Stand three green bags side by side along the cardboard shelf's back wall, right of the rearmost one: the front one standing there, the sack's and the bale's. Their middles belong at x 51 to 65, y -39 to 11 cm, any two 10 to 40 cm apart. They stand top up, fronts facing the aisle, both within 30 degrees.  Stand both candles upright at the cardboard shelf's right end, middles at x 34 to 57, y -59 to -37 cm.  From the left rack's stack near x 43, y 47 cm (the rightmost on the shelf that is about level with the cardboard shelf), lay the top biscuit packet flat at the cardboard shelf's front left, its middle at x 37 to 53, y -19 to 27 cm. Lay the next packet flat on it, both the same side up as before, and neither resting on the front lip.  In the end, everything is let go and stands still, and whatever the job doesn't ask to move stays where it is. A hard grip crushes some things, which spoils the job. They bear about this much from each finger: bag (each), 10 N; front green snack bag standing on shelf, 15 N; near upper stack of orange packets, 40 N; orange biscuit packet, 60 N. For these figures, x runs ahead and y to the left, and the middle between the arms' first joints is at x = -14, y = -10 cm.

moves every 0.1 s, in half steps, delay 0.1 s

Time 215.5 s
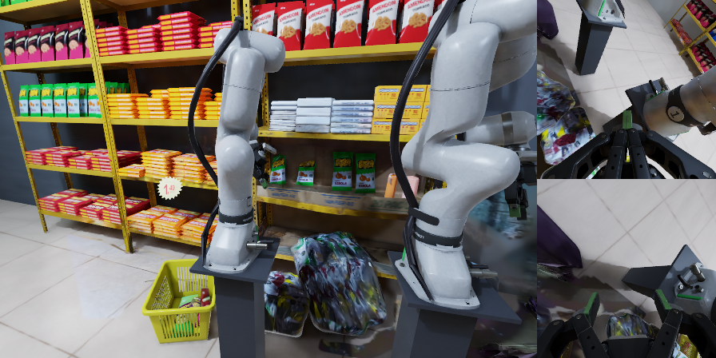C517 R697594427491587451419465453083e624460413 L498586496540549423442449437000e488466471

L433428500469482491500
L437426504471482492500
L432420507471478492500
L430418508471478492500
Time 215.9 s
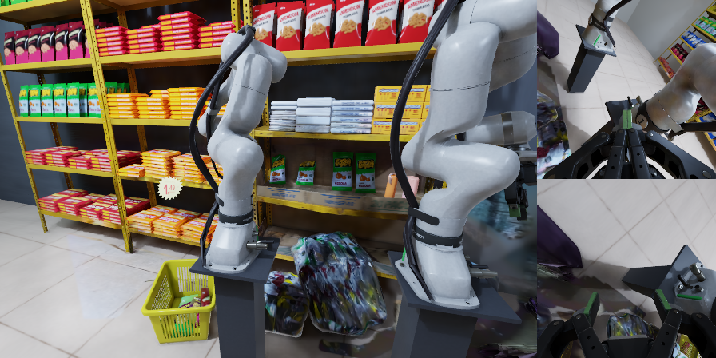C517 R697594427491587451419465453083e624460413 L484570496555528422448438441000e490470481

L436424511472478494500
L440430514474478493500e466520544
L441432516476474492500e457518539
L440432519477472494500
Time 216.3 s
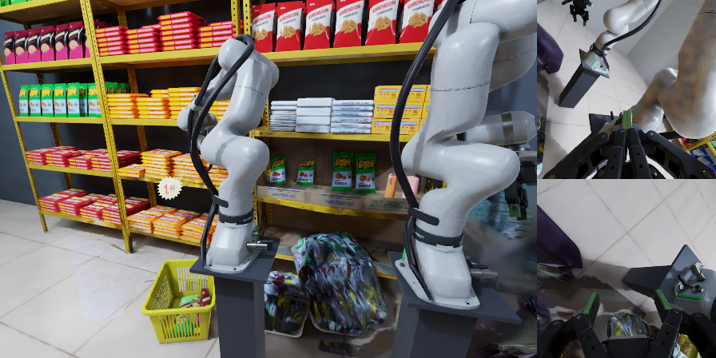C517 R697594427491587451419465453083e624460413 L471554499570510429455429445000e485474490

L445436520478472495500
L449440523478472495500
L455450527479468499500
L460456531484466504500
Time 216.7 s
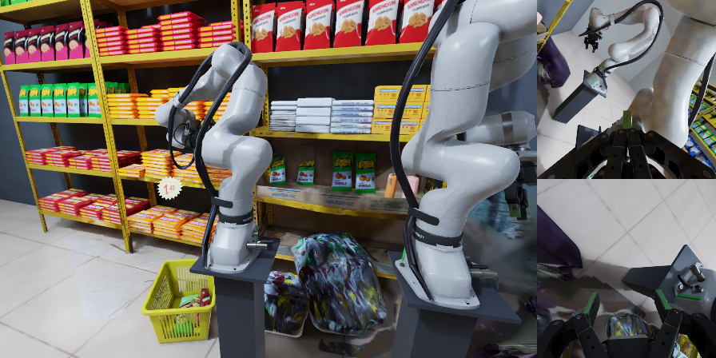C517 R697594427491587451419465453083e624460413 L459541503584497446464422449000e477478497

L468458534487466504500
L468458534486466503500
L474472537489464505500
L480484541494464510500
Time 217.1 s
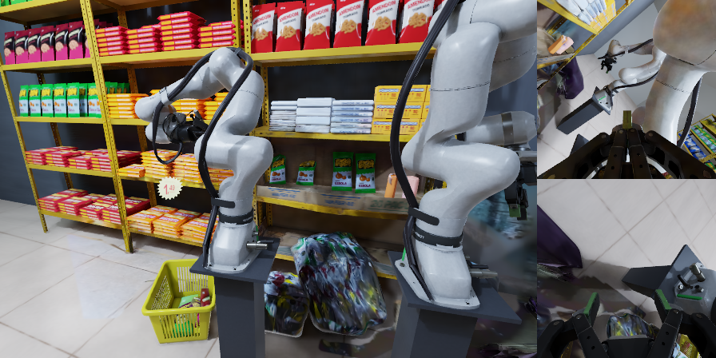C517 R697594427491587451419465453083e624460413 L451532509595495470480416450000e472482501

L488490544495466513500e510510511
L488492544495466513500e515512513
L489500546497466517500
L489506550500466518500
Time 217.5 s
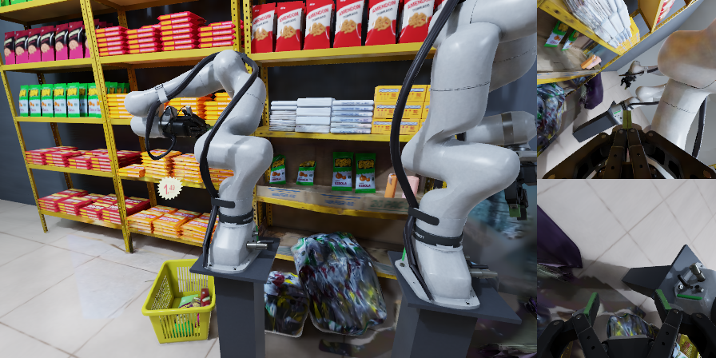C517 R697594427491587451419465453083e624460413 L447530519600506498504413451000e474485505

L495516554504470521500
L494522555504470522500
L491526554507470523500
L489528555507470523500e546520511
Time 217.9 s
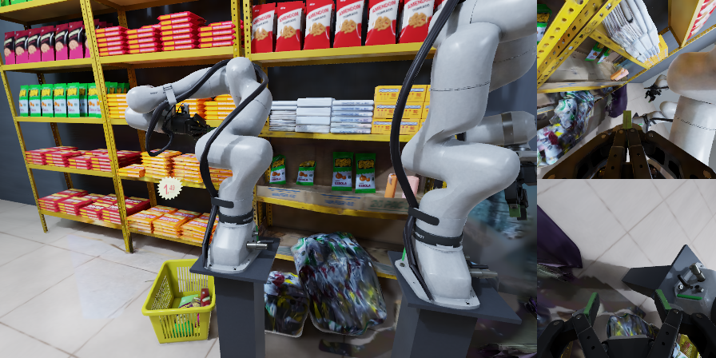C517 R697594427491587451419465453083e624460413 L445533529597519517526417451000e480490509

L487538555510474524500e543516505
L484542557512480525500
L488532539508488516500
L488532539508488516500
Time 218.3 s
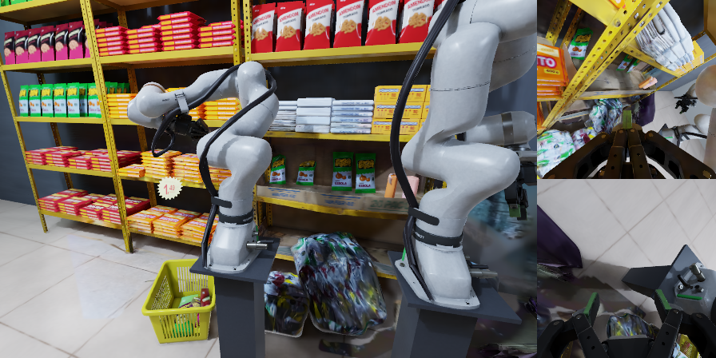C517 R697594427491587451419465453083e624460413 L442541540588533534547427451000e488494511

L481536547513484522500
L488532539509486518500
L492534538508490516500
L475540544514490520500
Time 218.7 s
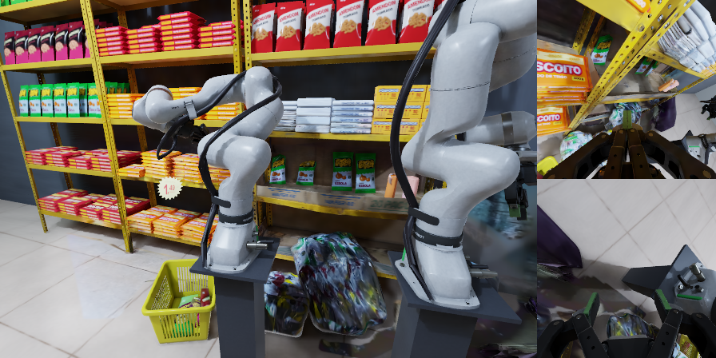C517 R697594427491587451419465453083e624460413 L439547548579542544561437451000e494498512

L476544546512490519500e517508498
L480548546512492519500e519506497
L477542547515492522500
L476542546513492518500
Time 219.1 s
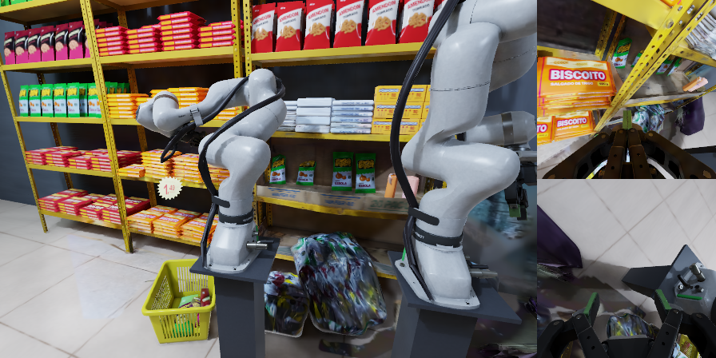C517 R697594427491587451419465453083e624460413 L434556557569548554572452450000e498501512

L477548543513494518500
L474548546514494520500
L474546546514494520500
L476546546514496520500
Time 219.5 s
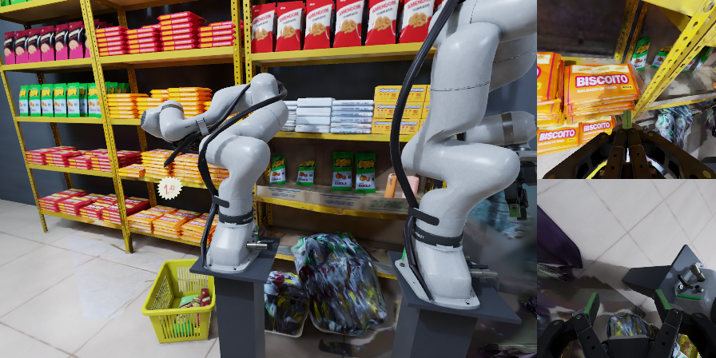C517 R697594427491587451419465453083e624460413 L428566568558552563581471449000e500505514

L473546545514496520500e506510504
L474544542513496518500e502508504
L485526528509496509500
L488520521506498508500
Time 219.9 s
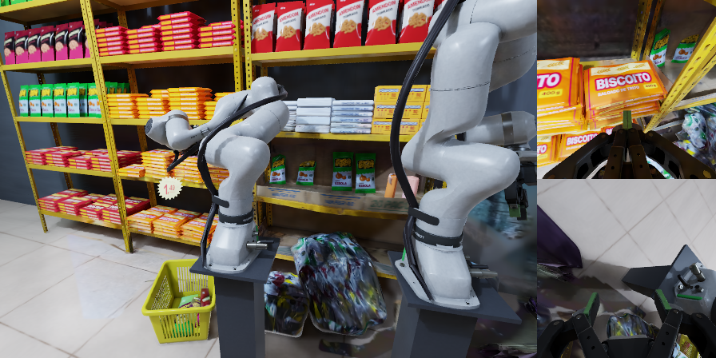C517 R697594427491587451419465453083e624460413 L424574576551552568584484449000e502508515

L486522521507498510500
L487526522507498510500
L489522519506498508500
L489514514505498506500
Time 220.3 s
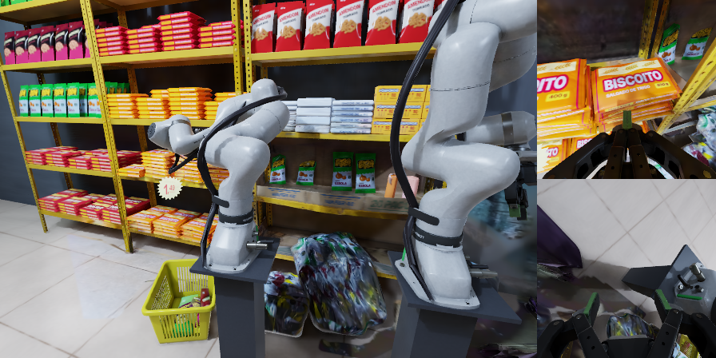C517 R697594427491587451419465453083e624460413 L421578580546552572586493449000e502510516

L492512511
L492514511502500504500
L492512511503500505500
L492512511503498505500
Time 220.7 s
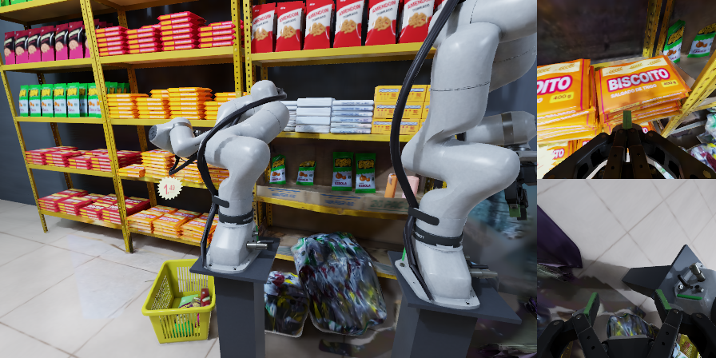C517 R697594427491587451419465453083e624460413 L420580582545552573586497449000e502511516

L493512508503498505500
L496508504
L499504503e496496500
hold
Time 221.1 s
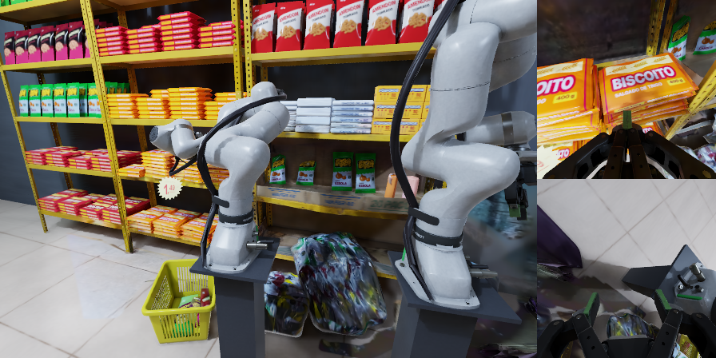C517 R697594427491587451419465453083e624460413 L419581583543552574587500450000e502512516

hold
hold
L499504498
hold
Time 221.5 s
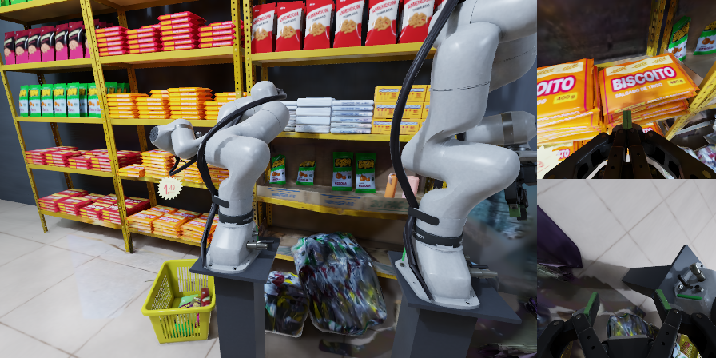C517 R697594427491587451419465453083e624460413 L419581583543552574587500450000e502511516

hold
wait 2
L515500526
L530502552
L539502570
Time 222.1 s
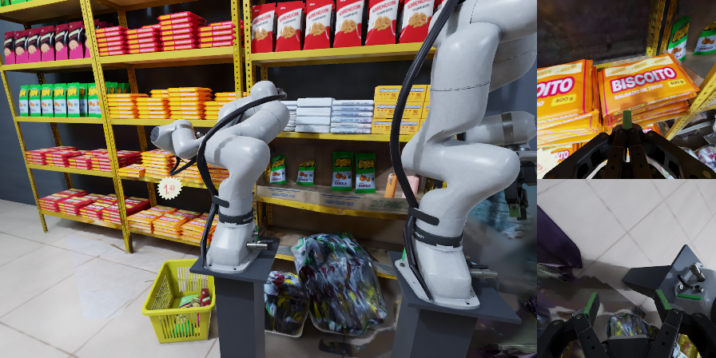C517 R697594427491587451419465453083e624460413 L421581586543552574586500449000e503511516

L524502544
L519500538e506492495
L524500548e504492494
L536502569
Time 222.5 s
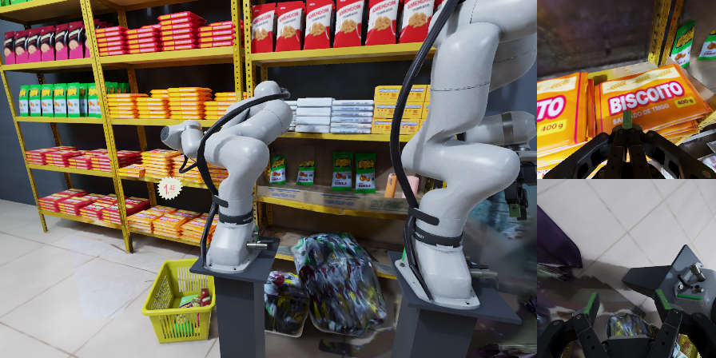C517 R697594427491587451419465453083e624460413 L427582597543552574586500450000e507511514

L523502547
L520504539
L524500548
L536502569
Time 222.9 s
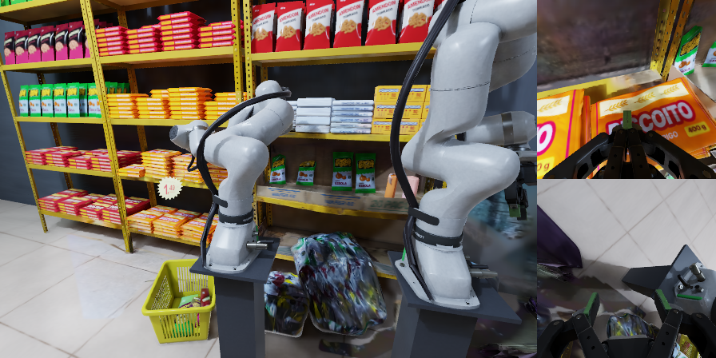C517 R697594427491587451419465453083e624460413 L433582607543552574586500450000e509511513

L525504546e504500498
L520504539e498498501
L524502548
L533504562
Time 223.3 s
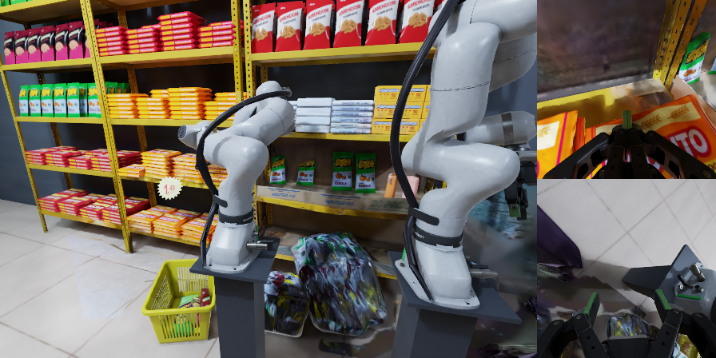C517 R697594427491587451419465453083e624460413 L439582617543552574586500450000e510512513

L523520547
L512528528
L497524499
L488514479
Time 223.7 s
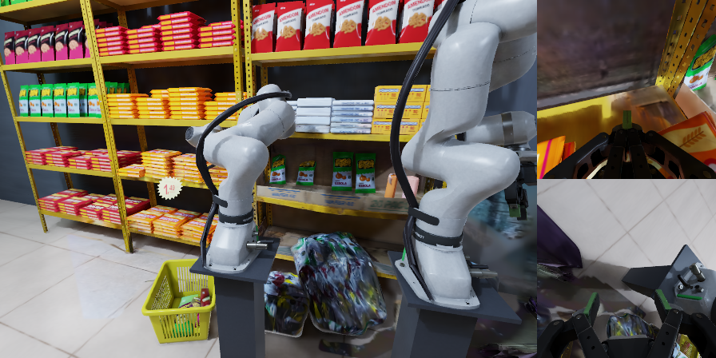C517 R697594427491587451419465453083e624460413 L443586625543552574587500450000e510514514

L481504458e491480496
L481502449e492476493
L483494453
L487486464
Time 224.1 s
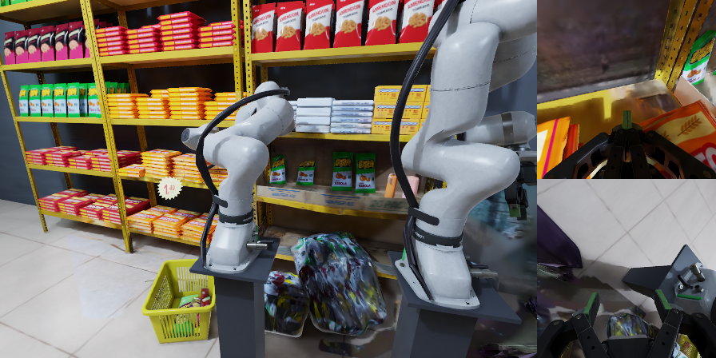C517 R697594427491587451419465453083e624460413 L439586617543551574587500450000e509510513

L482484455499500498514
L473484442499500498505
L475490445
L478492451
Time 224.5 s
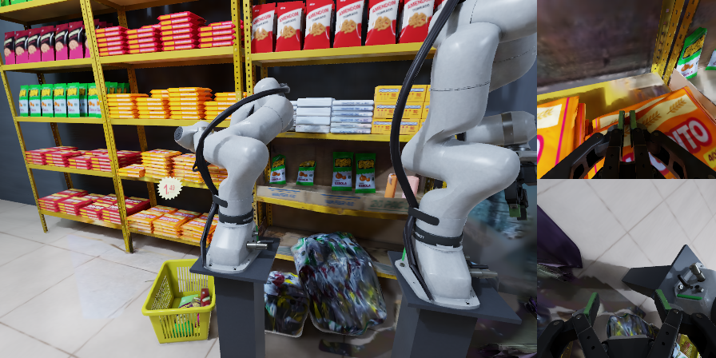C517 R697594427491587451419465453083e624460413 L434583609543552574587499450009e508508512

L476500447500502500506
L467498434500500500506e478474495
L478496455e479474495
L482494460502502499507
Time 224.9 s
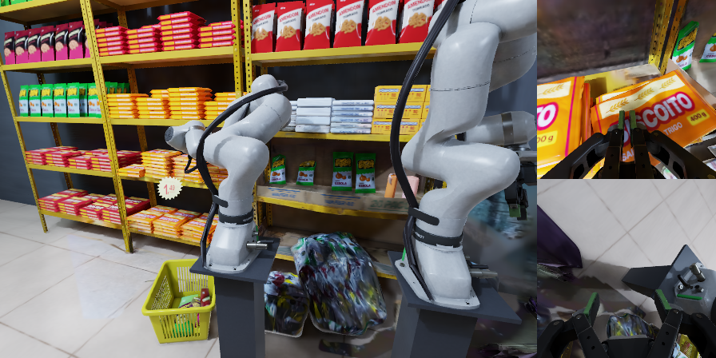C517 R697594427491587451419465453083e624460413 L428583597543552574587499450012e505505512

L475500450500502500507
L464500433499500498505
L477496458
L482496469497500490506
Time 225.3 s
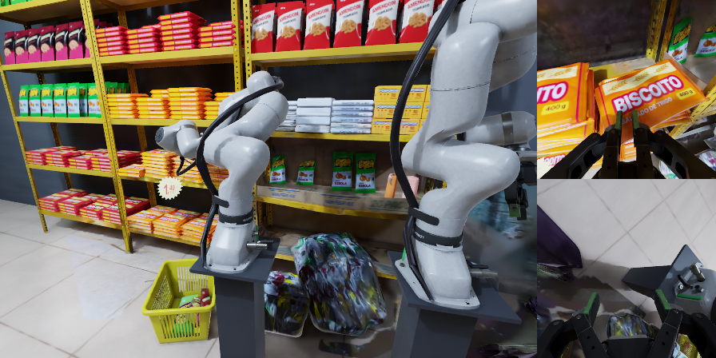C517 R697594427491587451419465453083e624460413 L423582587543551574587499450019e500502512

L475498463493500481506
L460494460490502471510e415480513
L463492474488502466505e405482511
L470492488485502465509
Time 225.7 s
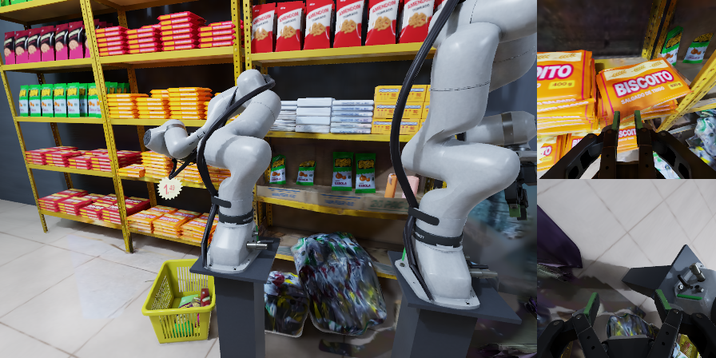C517 R697594427491587451419465453083e624460413 L416581579553547571585479451030e487500514

L475498486485502465505
L485500492492502479506
L483500493494502483506
L489500492490500480506
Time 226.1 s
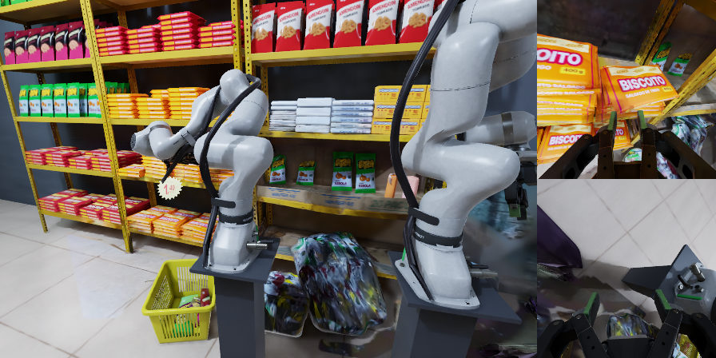C517 R697594427491587451419465453083e624460413 L412580577561542567579461453036e474500516

L481498489491500478506
L485498492496500487500
L494500496496502491505
L496502497494500487505
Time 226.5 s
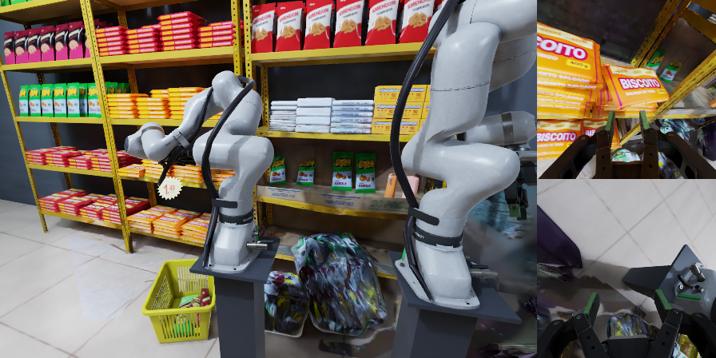C517 R697594427491587451419465453083e624460413 L409580575566537565574450455042e467501516

L488500493495500485500
L482500491495500485500
L488500493493502486500
L496500497496502491500
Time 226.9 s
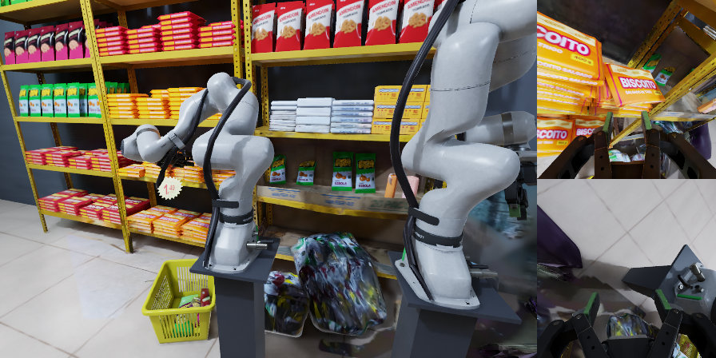C517 R697594427491587451419465453083e624460413 L407579574569533564568441457047e462502516

L499502498
hold
L503502501
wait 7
L504506504491500487500
L509512509483500475500
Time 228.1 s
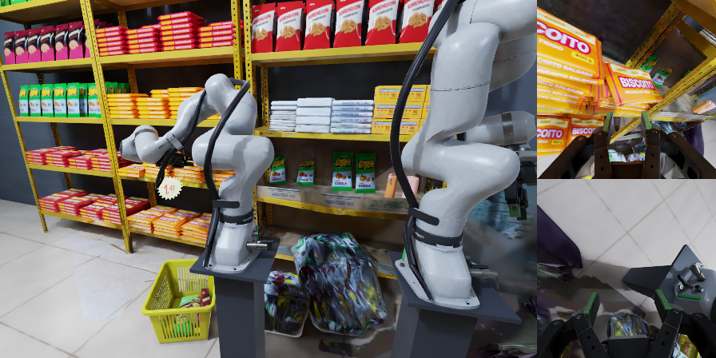C517 R697594427491587451419465453083e624460413 L407579574571532563565437459047e460504517

L508516512481502471500
L504512509482502469500
L507510510482502469500
L505514511480502470500
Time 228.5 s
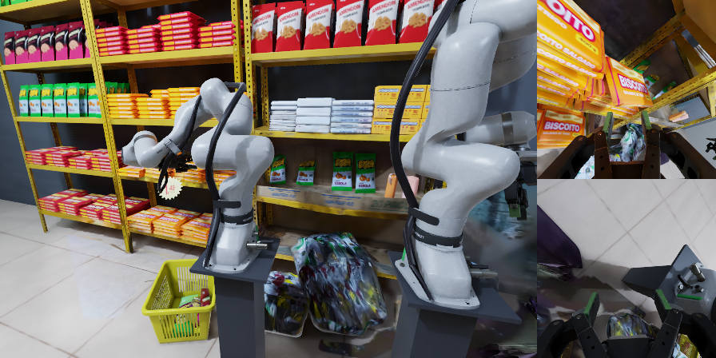C517 R697594427491587451419465453083e624460413 L409582575577524559549419469047e455507517

L506512513481500471500
L508510512483500470500
L508510512482500469500
L506512513482502469500
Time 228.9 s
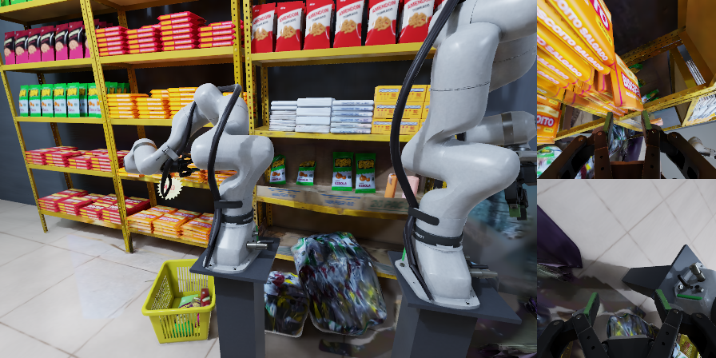C517 R697594427491587451419465453083e624460413 L412586578582513555526405484047e449512518

L506510513483502470500e465514493
L506510513481500471500e469512491
L511508513483500475500
L514506515488502479500
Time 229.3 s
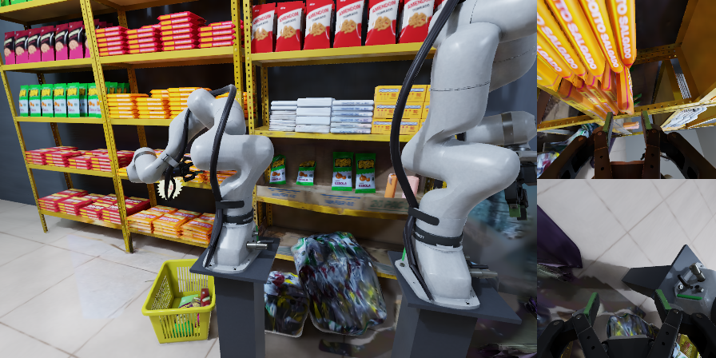C517 R697594427491587451419465453083e624460413 L414588580584503554505400498047e444516517

L521504519494502487500
L518502518
L515498513
L512496510
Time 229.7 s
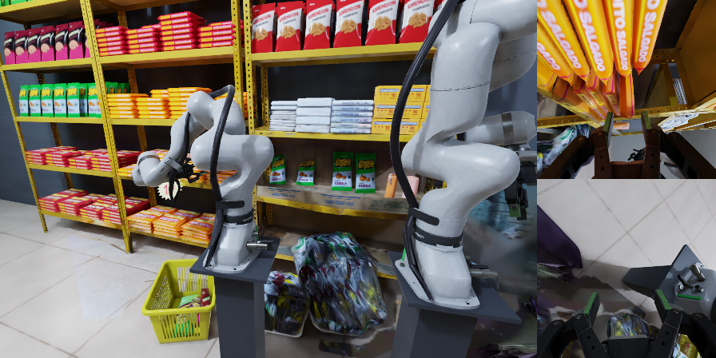C517 R697594427491587451419465453083e624460413 L418589583585500553499400501047e444517518

L511498508
L509498509
L512498510
L512498510
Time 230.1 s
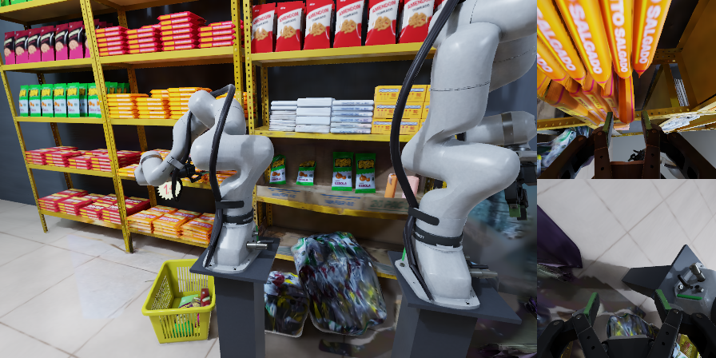C517 R697594427491587451419465453083e624460413 L420589584585500553499400501047e446516518

L511498508
L505498506500498500487
L502498504500498500487
L499498503500498500478
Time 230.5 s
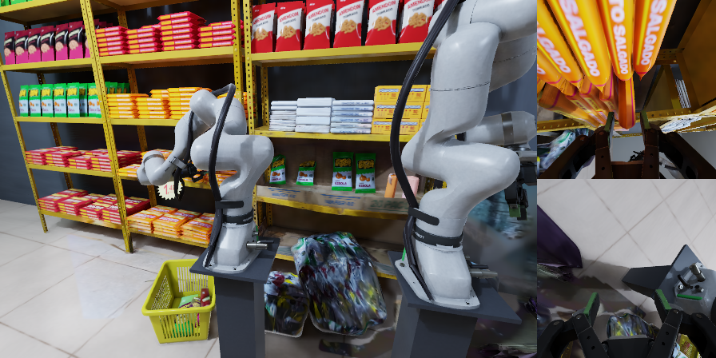C517 R697594427491587451419465453083e624460413 L421589585585500553499400501039e447516518

L501498502500500500488
L501496502500500500478
L501496502500500500486
L501496502500500500486
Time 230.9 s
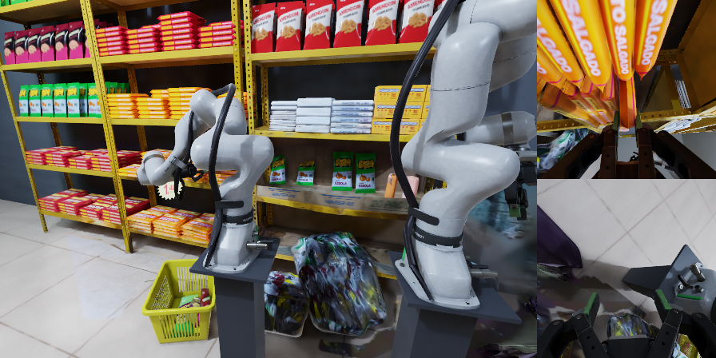C517 R697594427491587451419465453083e624460413 L421589585585500553499400501025e447515518

L501496502502500499486
hold
hold
hold
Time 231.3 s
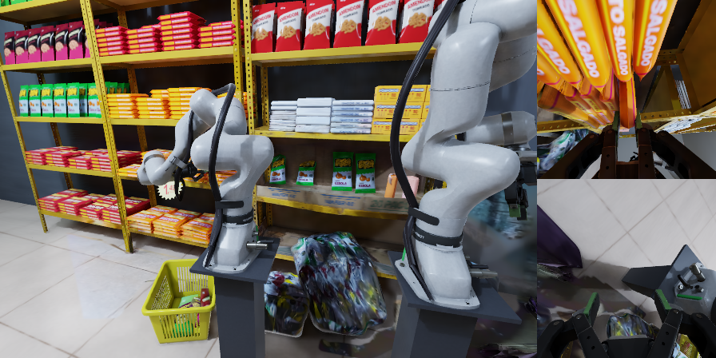C517 R697594427491587451419465453083e624460413 L422589585585500553499400501025e447515518

hold
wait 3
L488494484500508500490
L478488469500518500490
L463488449498522501490
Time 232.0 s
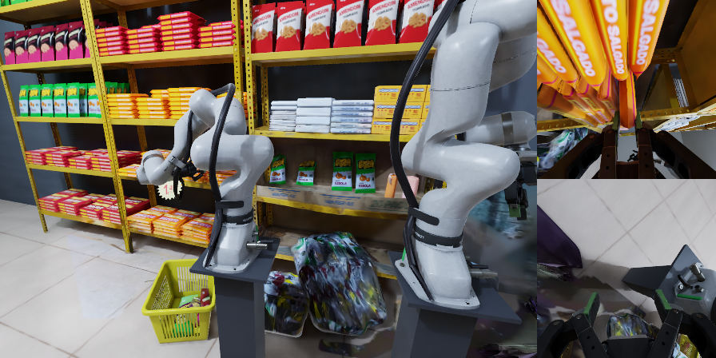C517 R697594427491587451419465453083e624460413 L420587582587499549499400500025e444517517

L459494440500522500490
L472498452501516502490
L480498450500510500490
L483496444498506501490
